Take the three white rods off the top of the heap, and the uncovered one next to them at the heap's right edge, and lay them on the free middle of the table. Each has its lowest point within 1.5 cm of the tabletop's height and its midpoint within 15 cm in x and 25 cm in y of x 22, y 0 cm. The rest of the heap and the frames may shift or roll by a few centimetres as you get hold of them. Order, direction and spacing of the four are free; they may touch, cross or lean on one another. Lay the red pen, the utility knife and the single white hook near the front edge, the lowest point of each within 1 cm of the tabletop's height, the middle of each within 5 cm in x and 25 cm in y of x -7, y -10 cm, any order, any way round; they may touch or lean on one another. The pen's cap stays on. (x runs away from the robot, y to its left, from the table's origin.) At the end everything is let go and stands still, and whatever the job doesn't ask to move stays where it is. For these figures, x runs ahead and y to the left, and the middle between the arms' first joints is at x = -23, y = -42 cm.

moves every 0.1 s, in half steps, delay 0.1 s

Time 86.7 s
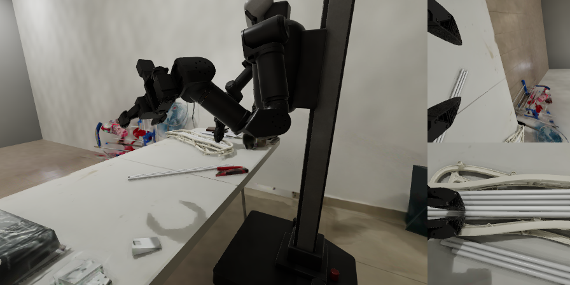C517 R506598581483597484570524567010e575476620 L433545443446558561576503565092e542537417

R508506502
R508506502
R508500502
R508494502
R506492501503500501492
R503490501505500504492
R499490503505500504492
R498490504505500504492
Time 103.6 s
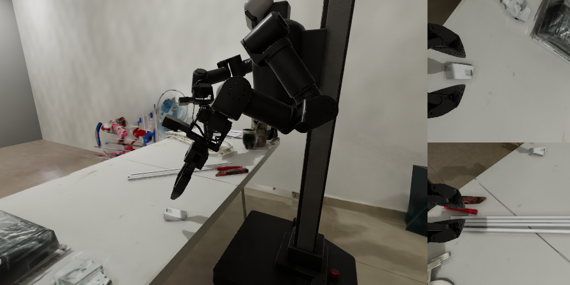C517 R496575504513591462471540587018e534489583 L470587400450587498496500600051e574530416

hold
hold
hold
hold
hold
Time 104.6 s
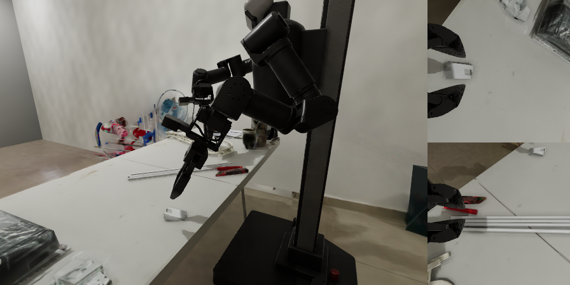C517 R496575504513591462471540587018e534489583 L470587400450587498496500600051e574530416

done
